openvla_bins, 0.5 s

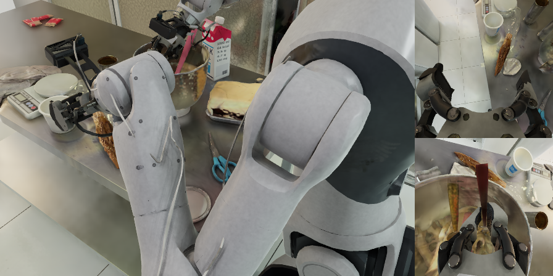R -156 -208 1019, -59 81 5, -78 -58 23, 10. L -257 -70 743, -61 6 79, 69 -47 56, 121. Camera 677, 0 -76 -65

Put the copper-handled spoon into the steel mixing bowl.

125 134 134 116 136 130 0 128 128 128 128 128 128 255
